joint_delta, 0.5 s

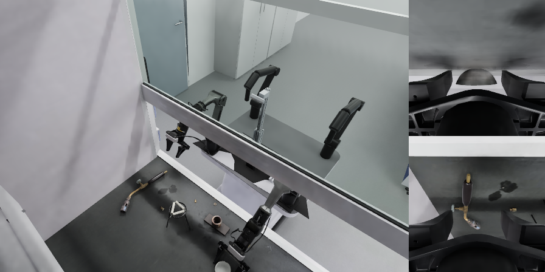R joints 3 75 -66 0 52 0, 337 -282 152, 58 2 -81, -4 100 0, 70. L joints 0 119 -72 3 -12 -2, 564 286 17, 88 -2 -48, 3 100 0, 85. Camera 889 480 1155, -53 -50 -69, -69 73 0

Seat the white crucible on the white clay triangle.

R500500500500500500501 L500497494502509499494
